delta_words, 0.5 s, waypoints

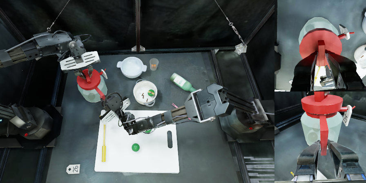R -163 741 327, -66 20 72, 74 0 67, 14. L -228 658 401, 0 100 1, 94 0 35, 14. Camera 811, -1 90 44, 100 1 0

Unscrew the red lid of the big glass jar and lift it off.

R down 2 tipaway 0 close 14 L up 15 near 1 close 14
